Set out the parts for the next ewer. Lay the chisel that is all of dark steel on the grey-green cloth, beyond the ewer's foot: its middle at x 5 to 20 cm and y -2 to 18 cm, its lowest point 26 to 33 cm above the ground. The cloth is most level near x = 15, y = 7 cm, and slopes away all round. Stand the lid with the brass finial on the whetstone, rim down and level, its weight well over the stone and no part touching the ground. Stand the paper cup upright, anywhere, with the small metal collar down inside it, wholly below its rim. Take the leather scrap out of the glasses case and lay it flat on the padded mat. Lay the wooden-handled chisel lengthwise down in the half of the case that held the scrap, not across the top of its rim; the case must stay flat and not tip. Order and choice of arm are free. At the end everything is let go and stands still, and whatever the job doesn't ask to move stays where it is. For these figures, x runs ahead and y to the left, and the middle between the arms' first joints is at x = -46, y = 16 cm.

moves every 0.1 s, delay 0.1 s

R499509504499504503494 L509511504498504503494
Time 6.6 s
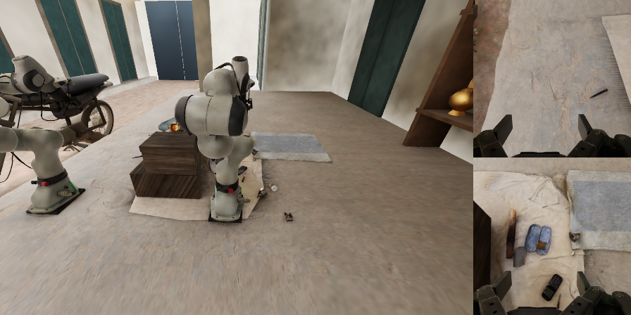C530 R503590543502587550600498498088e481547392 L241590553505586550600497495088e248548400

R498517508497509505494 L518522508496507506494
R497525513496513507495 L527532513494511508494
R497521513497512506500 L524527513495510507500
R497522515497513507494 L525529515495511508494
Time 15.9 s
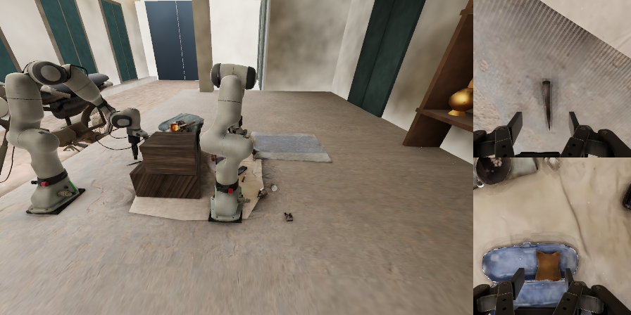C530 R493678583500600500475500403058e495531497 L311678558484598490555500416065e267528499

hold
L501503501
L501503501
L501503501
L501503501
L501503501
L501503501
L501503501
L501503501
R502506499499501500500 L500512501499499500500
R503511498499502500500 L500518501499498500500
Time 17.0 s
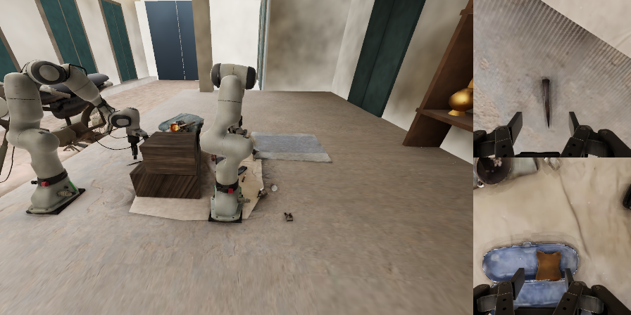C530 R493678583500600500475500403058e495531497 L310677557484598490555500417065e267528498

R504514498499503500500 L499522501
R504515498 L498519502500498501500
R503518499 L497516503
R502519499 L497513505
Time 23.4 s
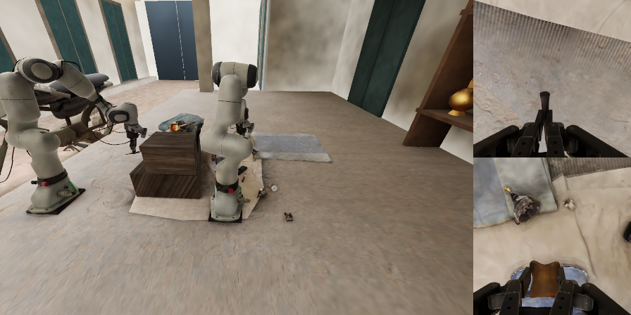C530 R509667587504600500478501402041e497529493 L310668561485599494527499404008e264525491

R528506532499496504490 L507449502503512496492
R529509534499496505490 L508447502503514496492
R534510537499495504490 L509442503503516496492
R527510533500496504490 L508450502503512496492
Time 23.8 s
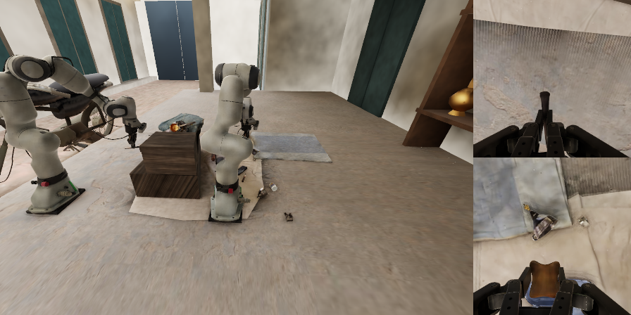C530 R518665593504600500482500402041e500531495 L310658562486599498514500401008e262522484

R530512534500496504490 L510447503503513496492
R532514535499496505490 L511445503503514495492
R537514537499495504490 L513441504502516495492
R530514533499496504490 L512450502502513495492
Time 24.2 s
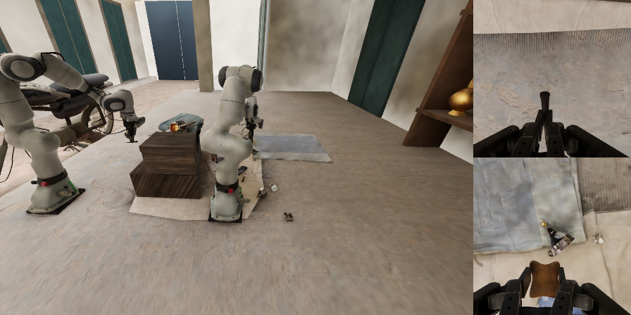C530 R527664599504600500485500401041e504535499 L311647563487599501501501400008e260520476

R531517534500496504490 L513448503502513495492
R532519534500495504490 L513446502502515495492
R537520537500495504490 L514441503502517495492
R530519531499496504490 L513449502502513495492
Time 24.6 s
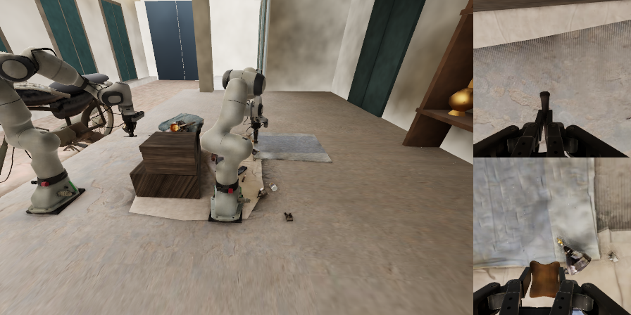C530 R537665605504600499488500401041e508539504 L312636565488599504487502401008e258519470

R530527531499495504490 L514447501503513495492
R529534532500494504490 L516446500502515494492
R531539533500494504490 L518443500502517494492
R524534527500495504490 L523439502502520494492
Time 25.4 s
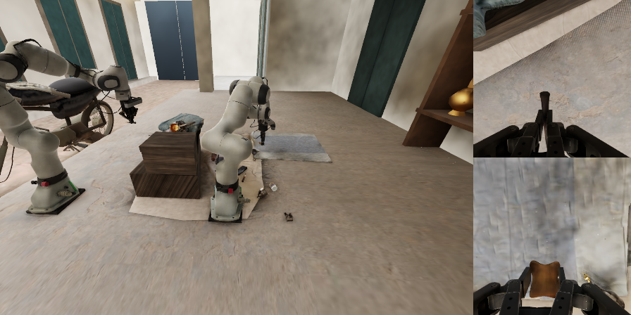C530 R551674614503600499494499400041e515552513 L316613569493599511456507410008e256519463

R500510510500498503490 L529457502501519494492
R500510510 L534458503502520495492
R499509510 L540460505503522496492
R500505508 L549463508505526497492
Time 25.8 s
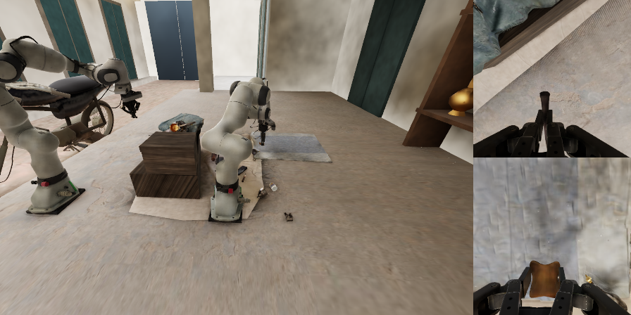C530 R551676615501600498495498400041e516554514 L322604572497599514440510421008e256519463

R500501505 L556466511505527498492
R499497502 L546474510504520499492
R499496499 L547479514505520499492
R499496498 L549482517506521500492
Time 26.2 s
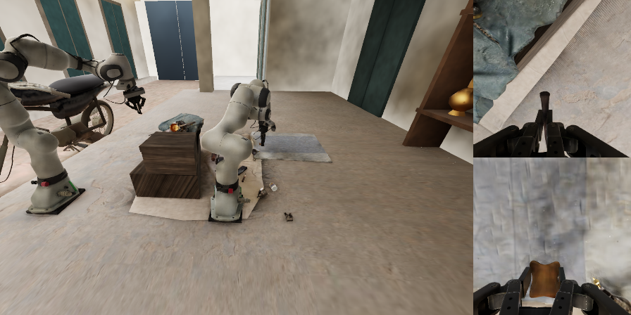C530 R551677618500600499496499400041e516556516 L333598573501598518424512436008e257519466

R499497497 L544482516506519500492
R499498496 L549484516506520500492
R499498497 L554484517507521500492
R499498497 L551485516507520499492
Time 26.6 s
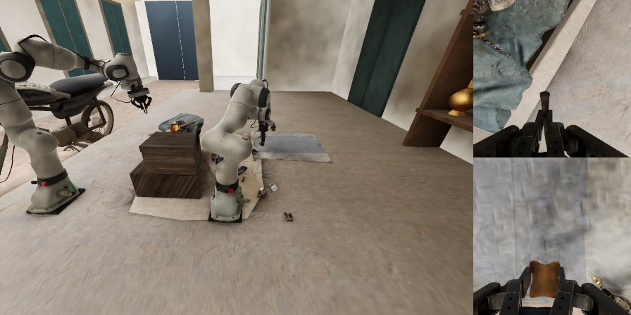C530 R551677618500600499496499400041e516556516 L342597577502598521414513450008e260520472

R499498497 L554485517507520499492
R499498497 L556485518507521499492
R499498497 L552484517507519499492
R499498497 L554485517507520499492
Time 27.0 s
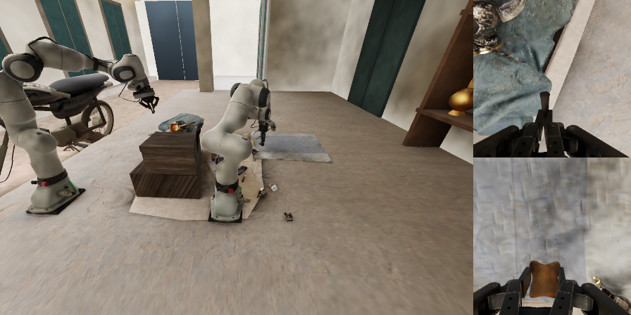C530 R551677618500600499496499400041e516556516 L354598581505597524406513467008e264521479

R499499497 L557486518507522499492
R499500497 L552485516506520499492
R499501497 L554487518507521500492
R500501498 L556489519508522500492
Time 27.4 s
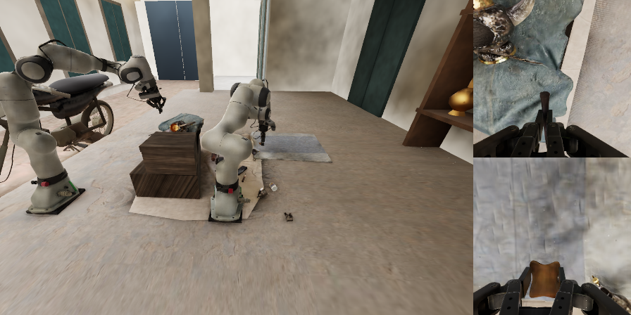C530 R551676617500600499496499400041e516556516 L365599585508596527402513485008e269524487

L551488517508519500492
L552490517508519500492
L549491516508518500492
L548490516508518500492
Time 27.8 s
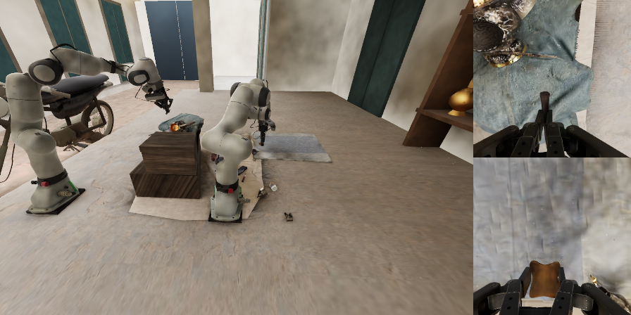C530 R550676617500600498496498400041e516555515 L376601590511595530401510504008e274528494

L538488512506514499492
L535487510506512499492
L532485509506511499492
L530484508506510499492
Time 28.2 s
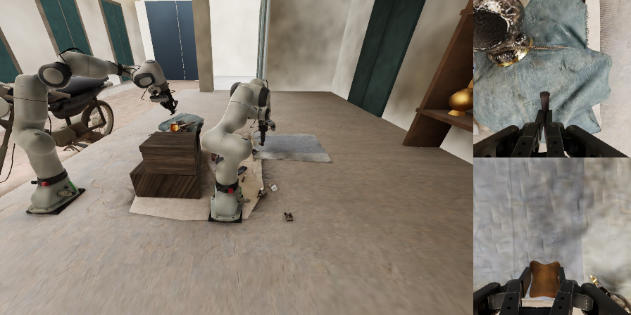C530 R550676617500600499496499400041e516555515 L383603593512594532402508516008e278532499

L529484507506510499492
L528484506505509498492
L526484506505508498492
L525484505505508498492
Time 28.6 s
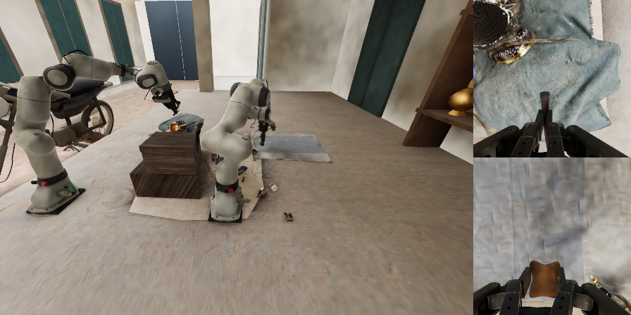C530 R551676617500600499496499400041e516555515 L387604595513593534403506523008e281535502

L525484505505508498492
L524483504504507498492
L521483503504506498492
L519482502504504498492
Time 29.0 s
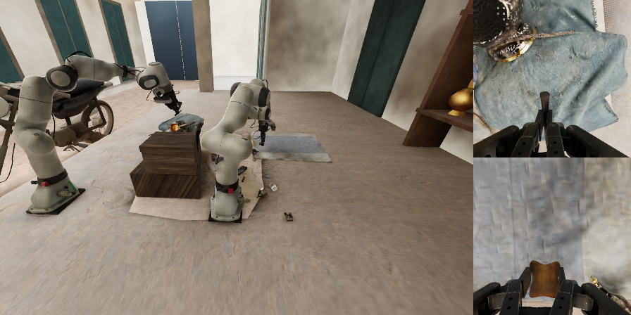C530 R551676617500600499496499400041e516555515 L390605596514593534404505527008e282536503

L517481501503504498492
L516481500503503497492
L514481500503503497492
L514481500503503498492
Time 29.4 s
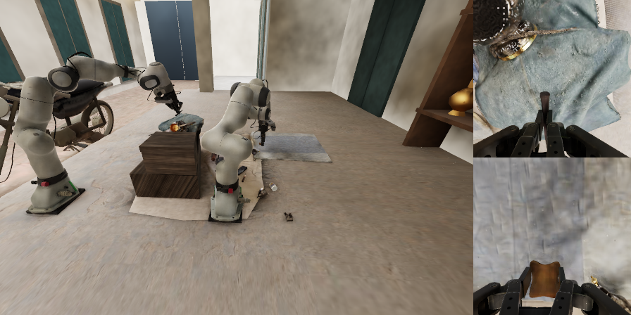C530 R551676617500600499496499400041e516555515 L391605597515593535404505528008e283537504

L512484499502503498492
L509489499
L504496500
hold
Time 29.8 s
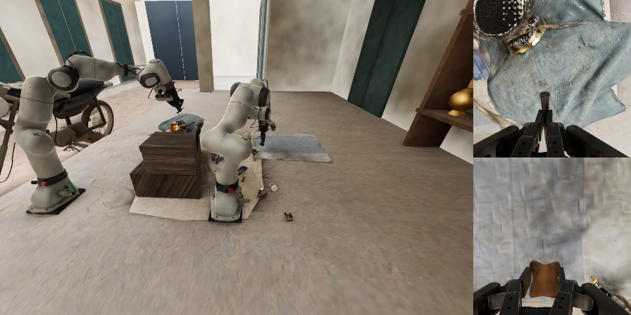C530 R551676617500600499496499400041e516555515 L394600597518591537405506531008e283537503

L498503501
L498502500
L498501500
L498499500
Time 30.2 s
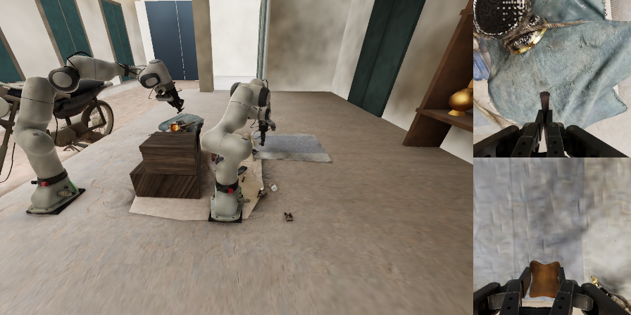C530 R551676617500600499496499400041e516555515 L395601597518592536405506531008e284538504

L498498500
L498499500
L498499499
L498500499
L498500499
R500505500 L505507510497499504492
R500509500 L512512520495499507492
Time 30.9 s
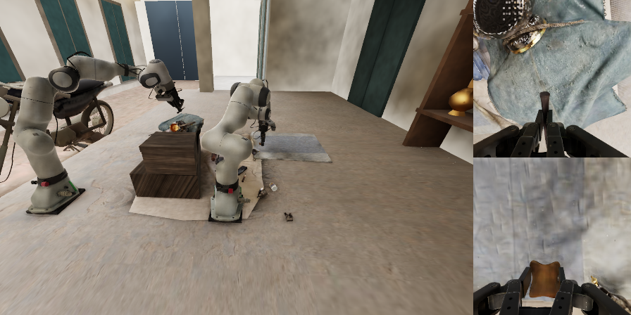C530 R551676617500600499496499400041e516555515 L394601597517592536405505531008e285539504

R500512501 L519516527493499508492
R500513501 L526517529494499506492
R500518502 L525521523496500503492
R501521502 L521521515
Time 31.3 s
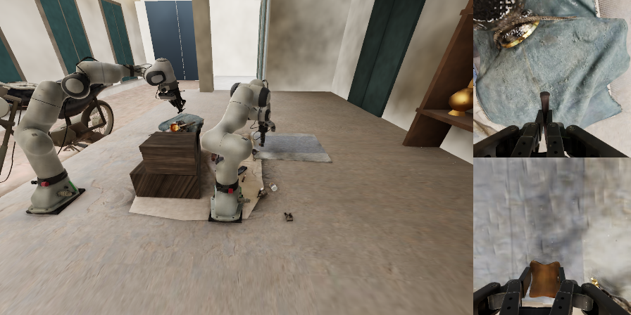C530 R550679616500600499496499400041e516556516 L395604602509595529404500530008e291548510

R501522502 L514517508
R501519502 L508510503
R501513503 L505505500
R501507503 L505504500
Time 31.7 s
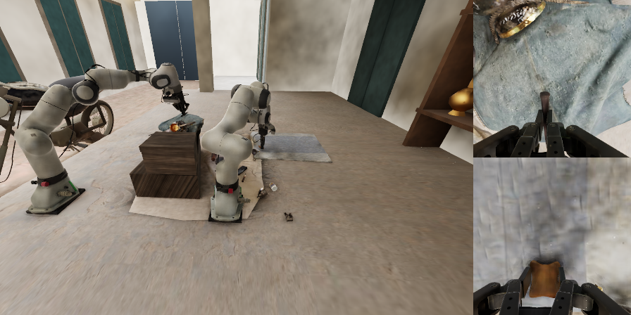C530 R550684616499600499495499400041e517558517 L398610605509596527404501529008e296556514

R501503504 L505506500
R501502504 L505509500
R501502504 L505512500
R501502504 L505510500503500500492
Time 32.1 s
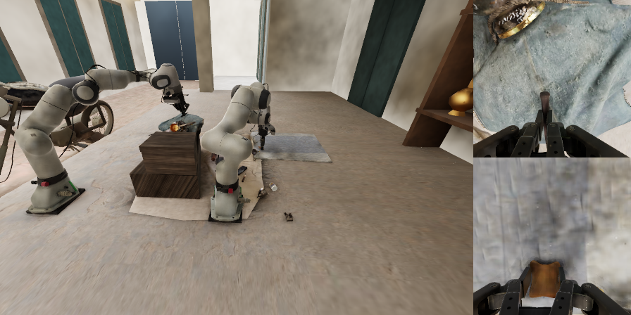C530 R550685616499600499495499400041e517559517 L398611605508596526404500530008e296556514

R501502504 L504507500503500500492
R501502504 L504504500503500500492
R501502504 L504502500503500500492
R501501504 L504502500503500499492
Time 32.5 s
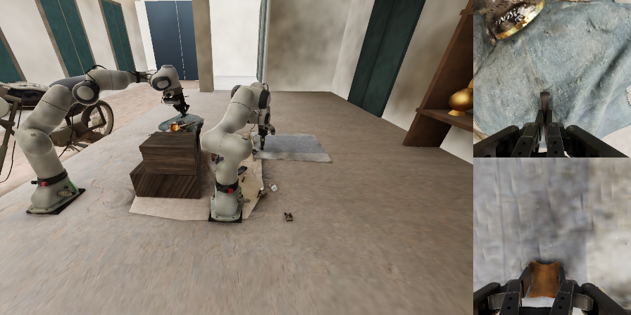C530 R550685616500600499495499400041e517559517 L398613605508596526405500530008e296557514

R501501503 L504502500
L502502499
L500501498
L499500498
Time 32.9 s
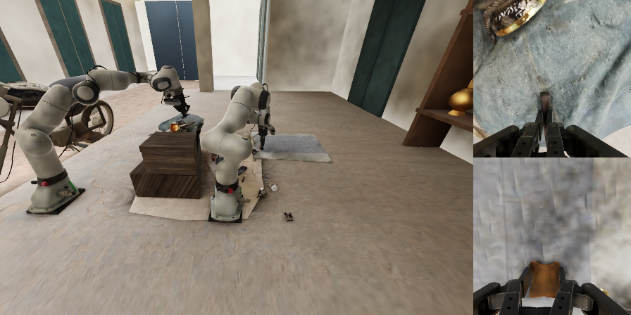C530 R550685617500600499496499400041e517560518 L400613606509595528405500531008e296556514

L499500498
R500499498 L499500498
R500499498 L498500498
R500499498 L499500498
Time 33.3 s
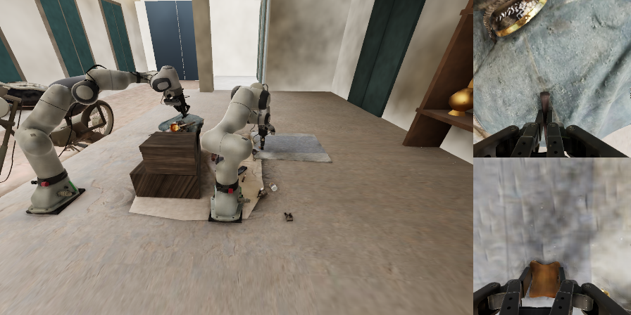C530 R551685617500600499495499400041e517560518 L400613605509595529405500530008e296555514

R500499498 L499499499
R500499498
R500499498
hold
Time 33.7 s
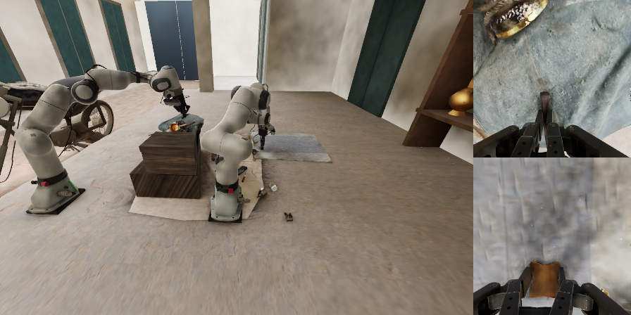C530 R551685617500600499495499400041e517560518 L399613605509595529405500530008e296555513

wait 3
R500499499500500500518 L500499500500500500522
R500499499500500500518 L500499500500500500522
R500499499500500500518 L500500500500500500522
R500499499500500500512 L500500500499500500510
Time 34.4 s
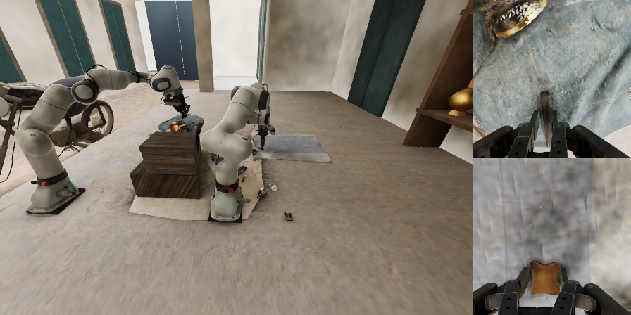C530 R550685617500600499495499400052e517560518 L399613605509595529405500530025e296555513

hold
hold
hold
hold
hold
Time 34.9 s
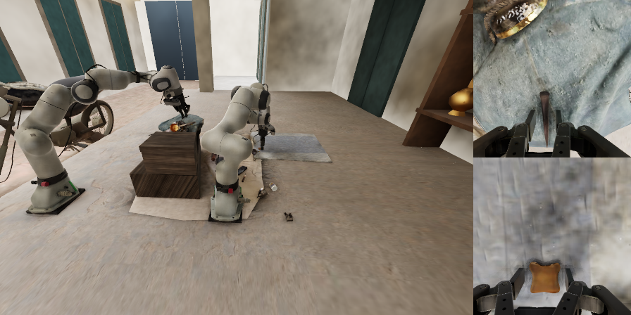C530 R550685617500600499495499400059e517560518 L399613605509595529405500530030e296555513

hold
hold
R500482499499498501500 L500480497
R499465499498496502500 L499461494
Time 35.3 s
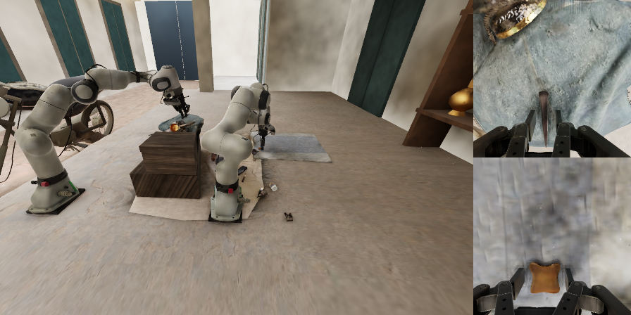C530 R551685617500600499495499400058e517559518 L399613605508595529404499529030e296555513

R499462498497492505500 L493451486500500500526
R498465497497488508500 L489450479500501500526
R497476498497487510500 L486457475500502500525
R497486496498487512493 L480464470499502500540
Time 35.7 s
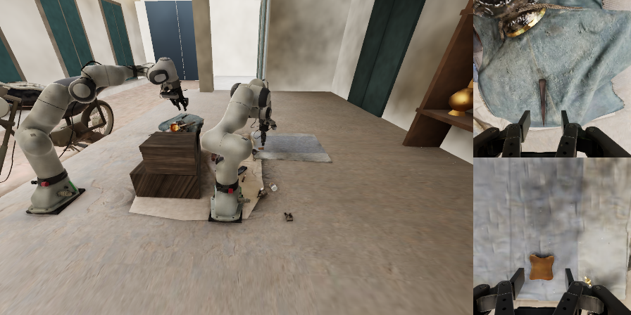C530 R551674615498600494502494400058e517556516 L397600604508595530404500528051e295552511

R496492496498486513493 L475470467498502501532
R495495496498486513494 L471475467498502501531
R495495494498485514500 L476485474498502501517
R495496493498483516500 L482495481
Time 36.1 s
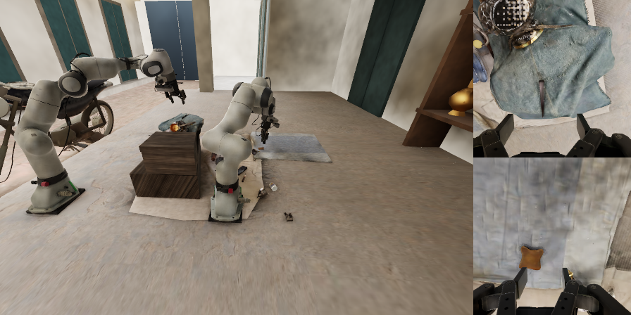C530 R551669610489599488515490402051e520556514 L392588597509595530404500528086e290544507

R495499491499482518500 L489503487
R495501491500482519500 L495507491
R496505498501487515500 L498507493
R496508499501488515500 L500505494
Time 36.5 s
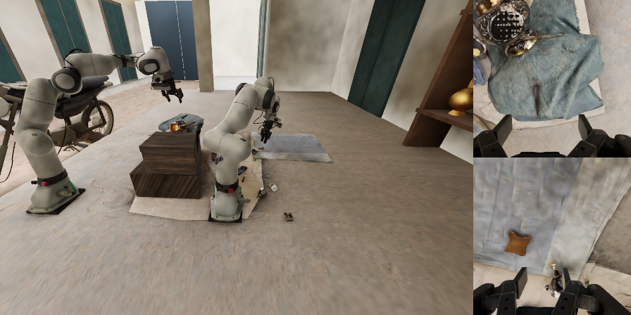C530 R551666604478596480533488406051e523557513 L389587595507595530404499528088e287540504

R494510500501489514500 L500502495
R493510501502489514500 L499499497
R495510504502492511500 L498498498
R495511505503493511500 L499498499
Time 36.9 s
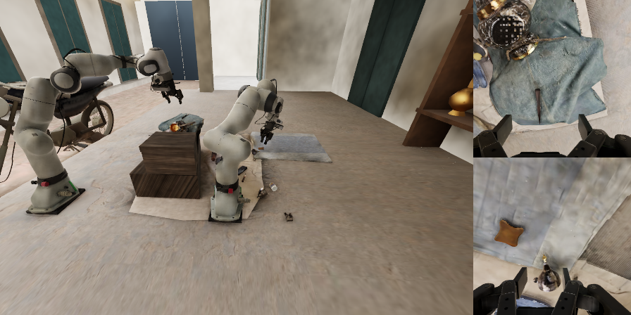C530 R550666600470592475544490411051e526560513 L389588593509595529404500529088e286539504

R494511506503493511500
R493512505503492512500
R494513505503492512500 L502501501
R495513506503494511500 L502501501
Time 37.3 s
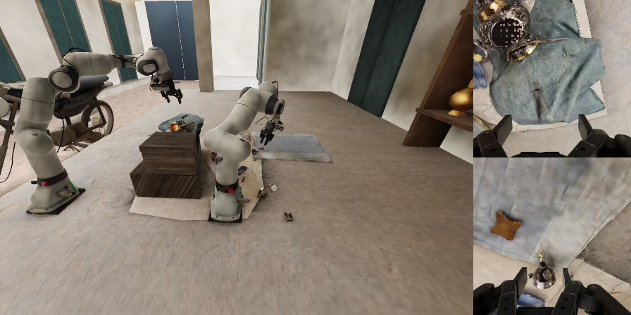C530 R549667598465590472551493414051e528563514 L388588593509595529405500530088e285538503

R496511509503496508500 L502501501
R497509510503498506500 L502501501
R497507511503499505500 L502501501
R497506511503500504500 L502501501
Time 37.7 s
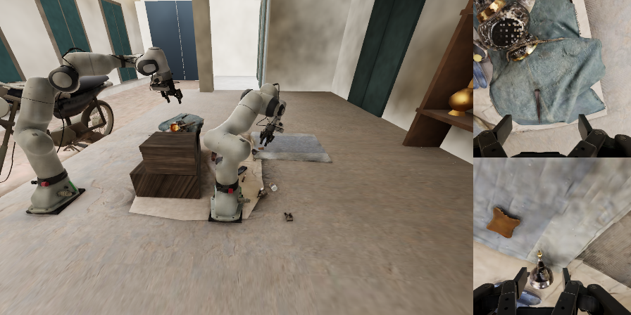C530 R549669597463588471555496416051e529566515 L388588593509595529405500530088e285538503

R497506510503500504500 L502501501
R497507508502500504500 L502501501
R499506505502500503500 L502501501
R500504503 L502501501
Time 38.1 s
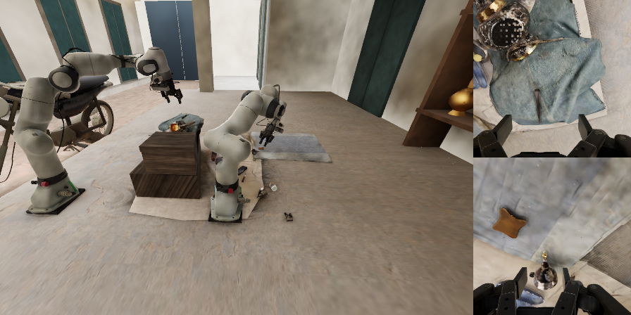C530 R548670599460587472555499417051e530568515 L388588593509595529405500530088e285538503

L502501501
L501500501
R499497500
R499497500
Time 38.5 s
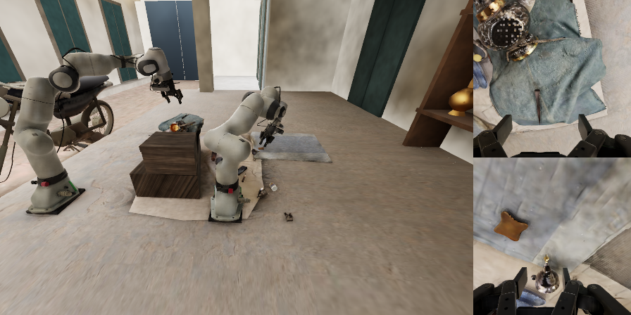C530 R549671600459587473555501416051e531570516 L389588593509595529405500530088e285538503

R499498499
R499499498
R500499498
R500499498
R500499498
R500499498
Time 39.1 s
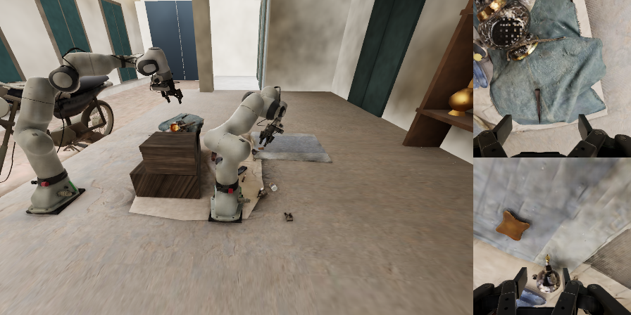C530 R548671600458587474555501416051e531570516 L389588593509595529405500530088e285538503

R500499498
R500499498
R496510495
R493518493498500500500
R491525492
R493522495
R494522496
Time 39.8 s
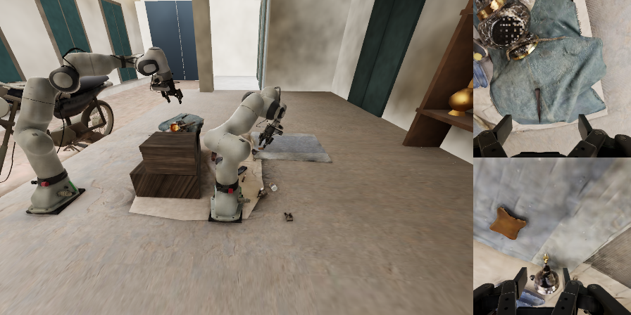C530 R546673598458586472555500417051e531570516 L389588593509595529405500530088e285538503

R496521498
R496520498
R497519498
R497517498
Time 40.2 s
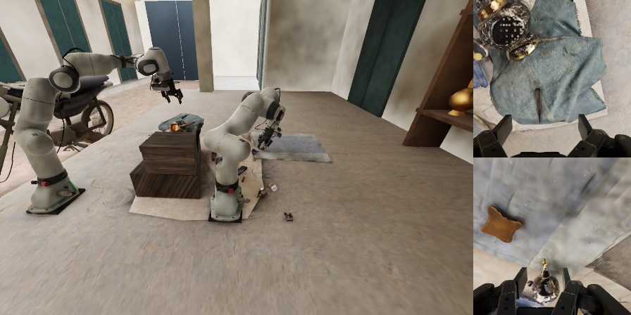C530 R545678597458586471555499417051e531570516 L389588593509595529405500530088e285538503

R497516499
R497516499
R497516499
R498513500
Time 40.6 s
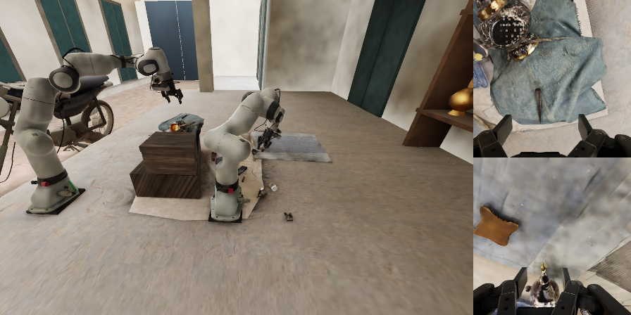C530 R544681596458586471555499417051e531570516 L389588593509595529405500530088e285538503

R499510501
R500508501
R501507502
R501507502
R501507502
